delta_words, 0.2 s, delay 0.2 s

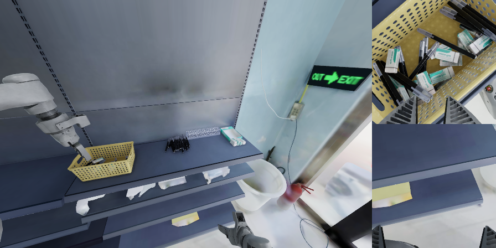R 255 860 272, 1 87 49, 100 -1 1, 119. L -510 428 413, 5 99 9, 88 0 -47, 35. Base. Camera 593, 0 50 86, 100 0 0

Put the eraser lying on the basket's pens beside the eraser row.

R right 0 tipaway 0 L right 0 open 1 B517509494
